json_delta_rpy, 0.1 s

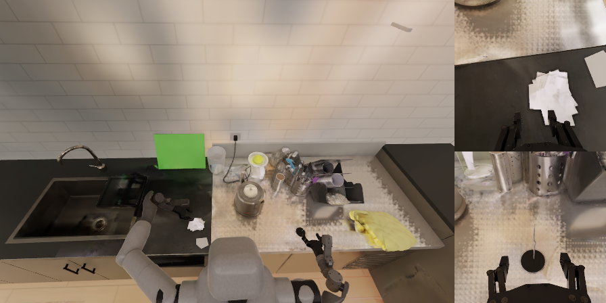R 304 -461 135, 93 -3 -37, -3 -100 0, 72. L 474 257 68, -3 -69 -73, -100 6 -1, 38. Camera -90 47 1247, 69 -3 -72, -3 -100 2

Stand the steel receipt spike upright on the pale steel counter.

{"right": {"position": {"x": -0.8, "y": 0.2, "z": -1.5}, "rotation": {"roll": -0.2, "pitch": 0.3, "yaw": 0.1}}, "left": {"position": {"x": 0.3, "y": -1.0, "z": -1.6}, "rotation": {"roll": 0.4, "pitch": -0.1, "yaw": -0.5}, "grip": 0.51}}
